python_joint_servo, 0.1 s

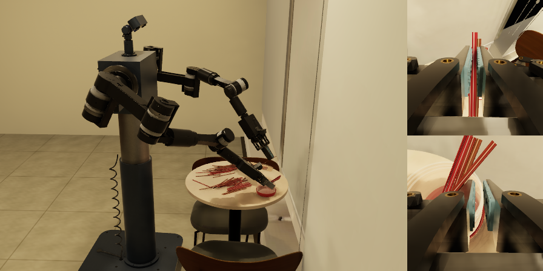R joints -27 62 -75 26 33 57, 646 -120 60, 71 29 -64, 38 -93 0, 9. L joints 6 99 -42 113 -50 146, 640 -66 177, 56 -31 -77, -44 -90 5, 5. Camera 521 -1775 891, -10 93 -34, 99 11 0
right.servo_j([-0.472, 1.091, -1.306, 0.462, 0.579, 0.996])
right.gripper.move(0.009)
left.servo_j([0.104, 1.730, -0.737, 1.980, -0.875, 2.547])
left.gripper.move(0.005)

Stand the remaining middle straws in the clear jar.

right.gripper.move(0.003)
left.servo_j([0.147, 1.709, -0.762, 2.073, -0.719, 2.591])
left.gripper.move(0.001)
